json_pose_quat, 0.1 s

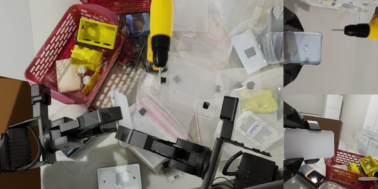R 262 87 220, 47 82 -31, 2 -37 -93, 68. L 299 90 219, 13 -97 22, 0 23 97, 67. Camera 147 73 846, 30 -4 -95, -12 -99 0
{"right": {"position": [0.262, 0.087, 0.220], "rotation": [0.548, -0.800, 0.129, -0.206], "gripper": 0.068}, "left": {"position": [0.299, 0.090, 0.219], "rotation": [0.781, 0.621, 0.048, 0.040], "gripper": 0.067}}

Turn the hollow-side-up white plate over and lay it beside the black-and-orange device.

{"right": {"position": [0.262, 0.088, 0.223], "rotation": [0.549, -0.800, 0.124, -0.209], "gripper": 0.048}, "left": {"position": [0.299, 0.090, 0.222], "rotation": [0.785, 0.617, 0.047, 0.039], "gripper": 0.047}}
